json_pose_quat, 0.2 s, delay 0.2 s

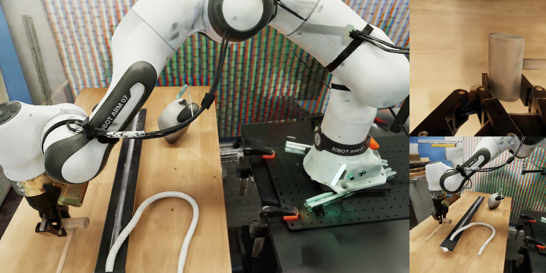R 714 149 65, -1 -1 -100, -2 100 -1, 34. Camera 383 576 707, -3 -76 -65, -100 4 0
{"arm": {"position": [0.714, 0.149, 0.065], "rotation": [0.004, 0.009, -1.000, 0.003], "gripper": 0.034}}

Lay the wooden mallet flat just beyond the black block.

{"arm": {"position": [0.717, 0.080, 0.064], "rotation": [0.002, 0.017, -1.000, 0.003], "gripper": 0.000}}
